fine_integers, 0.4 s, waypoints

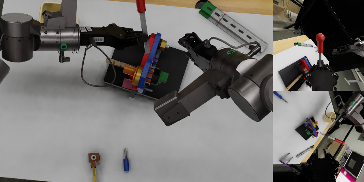R 417 -82 269, 45 36 -81, 57 59 58, 24. L 449 12 218, 19 -94 -27, -59 -33 74, 8. Camera 149 -7 1087, 20 2 -98, 10 -99 0
41741,-8226,26870,10564,25310,7722,2356,44930,1179,21795,18306,-4635,6169,785

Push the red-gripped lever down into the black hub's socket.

42829,-4134,29194,4628,25647,6126,2434,44930,1179,21795,18311,-4653,6180,0
